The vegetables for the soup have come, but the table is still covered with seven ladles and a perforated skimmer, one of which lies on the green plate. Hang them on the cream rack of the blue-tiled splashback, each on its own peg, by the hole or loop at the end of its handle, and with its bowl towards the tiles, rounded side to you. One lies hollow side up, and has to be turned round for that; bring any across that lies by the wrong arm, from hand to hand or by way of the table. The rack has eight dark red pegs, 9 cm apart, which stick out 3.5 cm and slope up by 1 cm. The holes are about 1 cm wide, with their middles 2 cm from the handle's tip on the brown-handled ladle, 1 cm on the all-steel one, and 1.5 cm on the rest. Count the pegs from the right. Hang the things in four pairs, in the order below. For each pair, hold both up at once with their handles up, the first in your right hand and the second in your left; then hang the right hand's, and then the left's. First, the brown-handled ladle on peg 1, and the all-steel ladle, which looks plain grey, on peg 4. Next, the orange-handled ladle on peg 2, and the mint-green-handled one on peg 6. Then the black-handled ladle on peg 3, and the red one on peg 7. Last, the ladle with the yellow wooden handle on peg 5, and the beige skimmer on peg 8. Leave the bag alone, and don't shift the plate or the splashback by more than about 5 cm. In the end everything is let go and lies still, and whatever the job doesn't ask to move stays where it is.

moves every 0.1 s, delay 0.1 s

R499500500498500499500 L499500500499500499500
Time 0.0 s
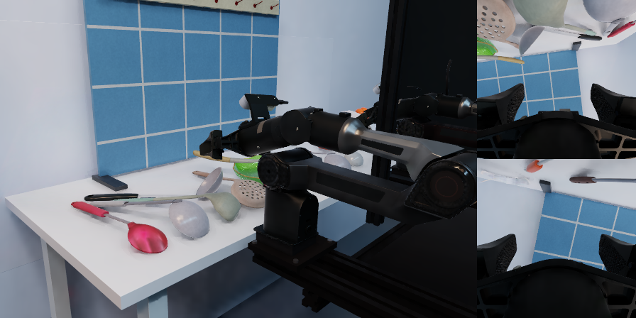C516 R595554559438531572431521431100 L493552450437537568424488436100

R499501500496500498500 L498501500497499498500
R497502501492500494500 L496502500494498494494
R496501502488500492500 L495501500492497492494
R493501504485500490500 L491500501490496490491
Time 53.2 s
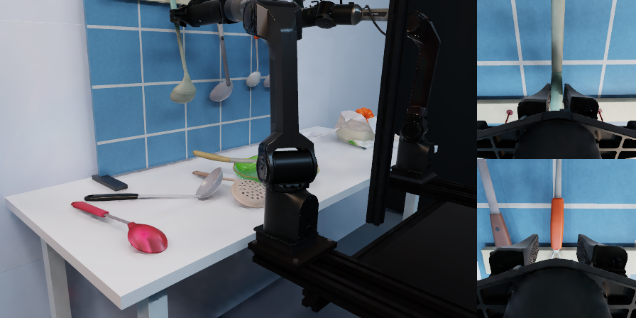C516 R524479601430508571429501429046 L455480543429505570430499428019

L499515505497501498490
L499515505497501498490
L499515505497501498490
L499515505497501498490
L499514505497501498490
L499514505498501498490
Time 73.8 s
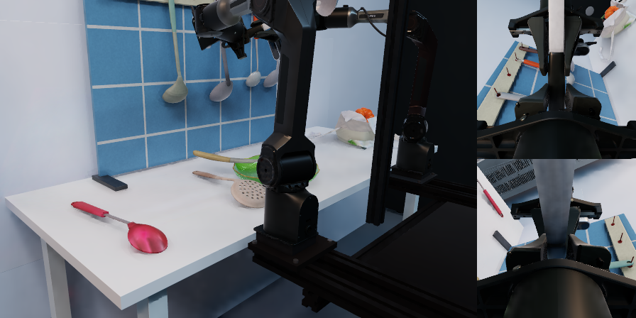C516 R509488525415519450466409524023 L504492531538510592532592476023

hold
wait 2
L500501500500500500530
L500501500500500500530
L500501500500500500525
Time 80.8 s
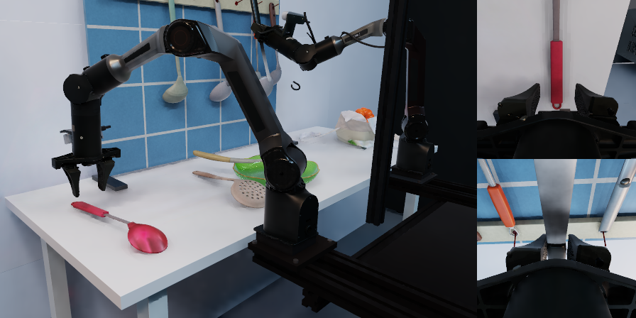C516 R512482581437457565430496429023 L419577451494600505431499428052

R492496502506500501490
R492496502505500501490
R493496500504499501490
R493496500504499501490
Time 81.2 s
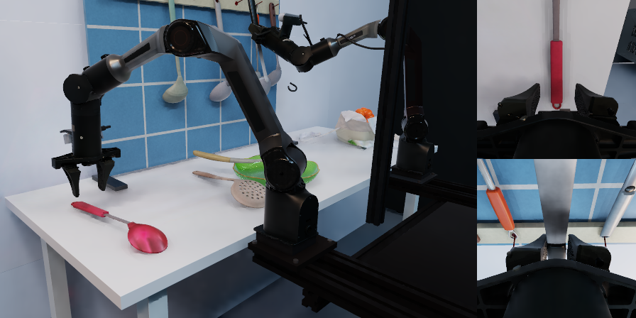C516 R510483583438456565429498430023 L419577451494600505431499428052

R493497500504499501490
R494497499504499500490
R495497497504499500490
R496496496504499500490
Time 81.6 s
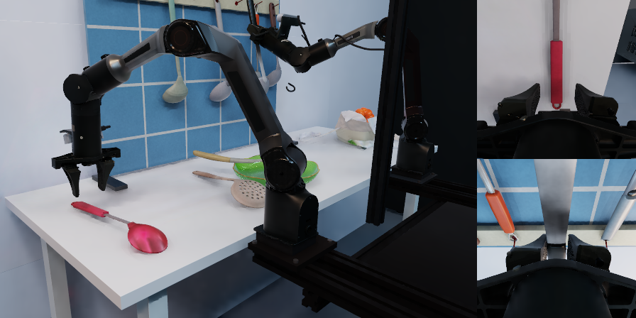C516 R509483585438455565429498430023 L419577451494600505431499428052

R496496496504499501490
R496496495504499500490
R496496495504499500490
R498496496503499501490
R499497497
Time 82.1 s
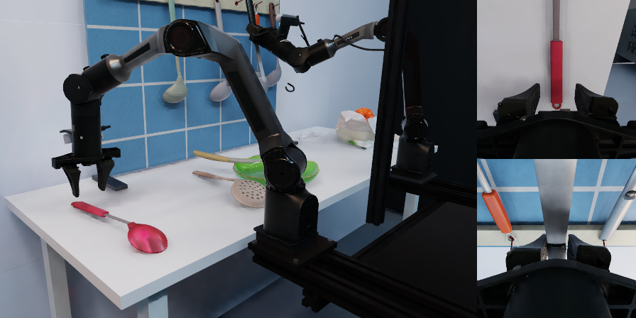C516 R509482584437454563429499429023 L419577451494600505431499428052

R500498499
hold
hold
hold
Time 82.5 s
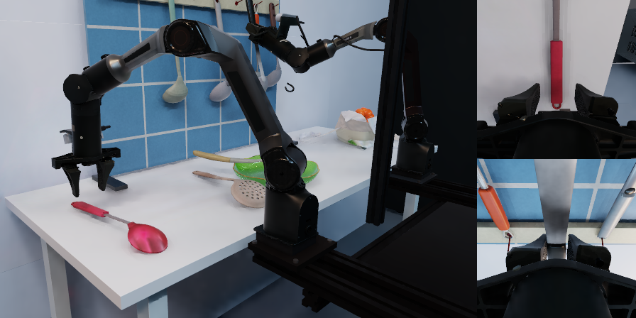C516 R508482584438453562429500429023 L419577451494600505431499428052

hold
L500505500
L500510500
L501520501
L502530501
L504532500
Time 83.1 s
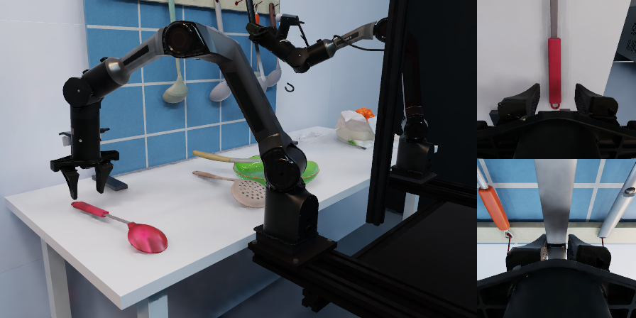C516 R508482584438453562429500429023 L418580451492600505431498428052

L505530501
L505521502
L505515502
L506509502
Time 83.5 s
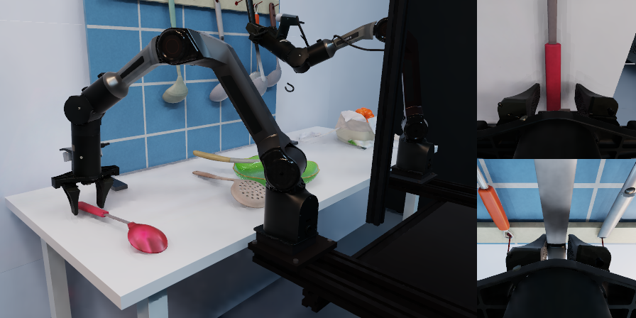C516 R508482584438453562429500429023 L417588451492600505431498427052

L506506502
L507505502500501498460
L507505502500501498460
L507505502500501498462
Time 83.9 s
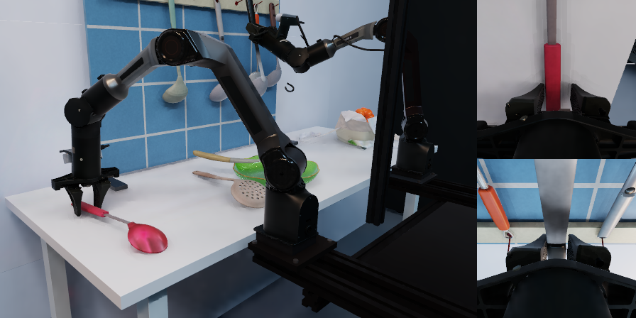C516 R508482584438453562429500429023 L417589450492600505431498427031

L506504501500501498478
L506504501500501498478
L506504501500501498478
L505498501
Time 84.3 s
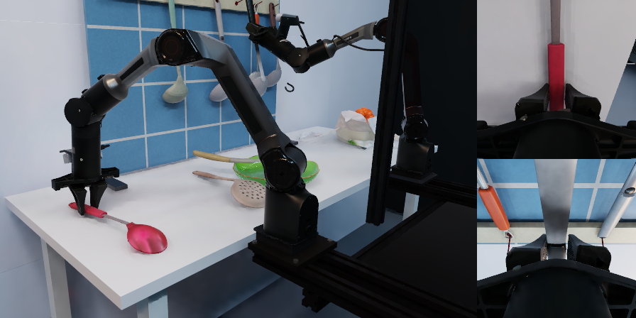C516 R508482584438453562429500429023 L417589451492600505431498427023

L505491501
L504475500
L503459501
L503443505499500503490
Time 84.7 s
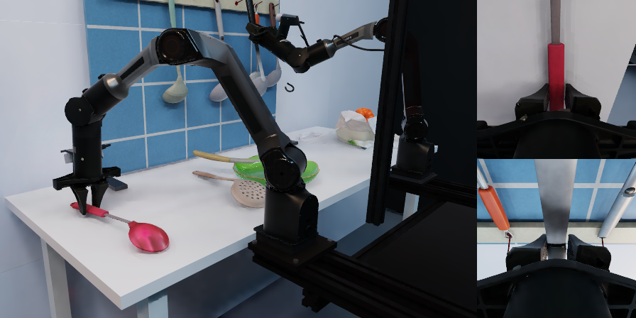C516 R508482584438453562429500429023 L419588450494600505431499428023

L500431511498500508490
L503429519497500515490
L507431523496499520490
L510434527497499524490
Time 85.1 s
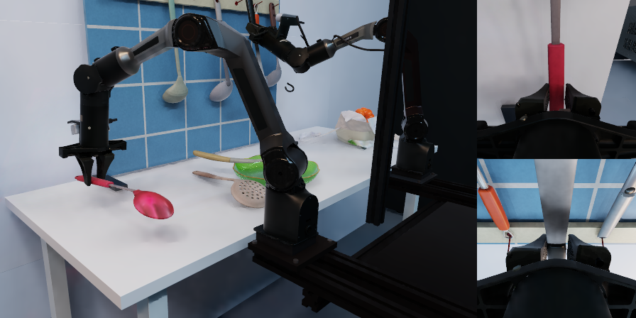C516 R508482584438453562429500429023 L422570455488599503430493429023

L512438529499498526490
L509439531503499528490
L508438532506499529490
L508437532510500528490
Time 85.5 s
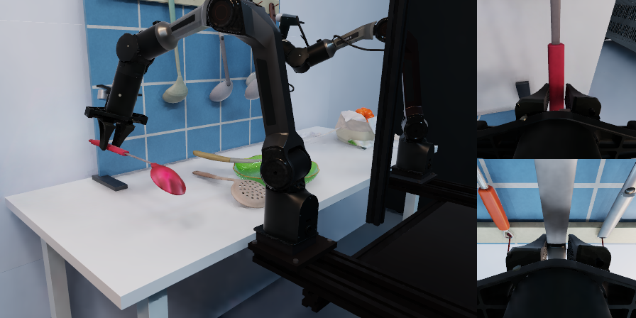C516 R508482584438453562429500429023 L428554465464593500434475429023

L509436532512501527490
L509436532515502526490
L509435532516502525490
L510435532519503524490
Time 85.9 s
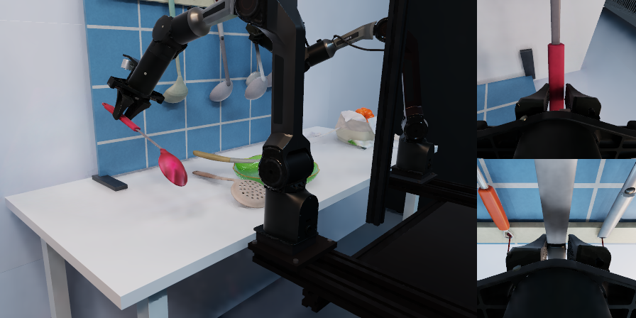C516 R508482584438453562429500429023 L433539476442581511440466427023

L511435532520503523490
L512434532522504521490
L513434533523505519490
L514433533524506518490
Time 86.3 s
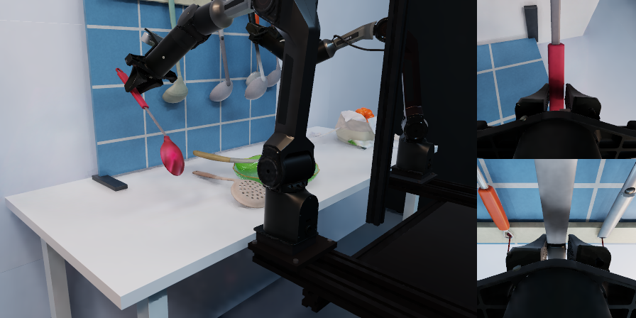C516 R508482584438453562429500429023 L437523487427563527444468424023

L514432533524507517490
L515431532525508516490
L517430532525508514490
L518427533526509513490
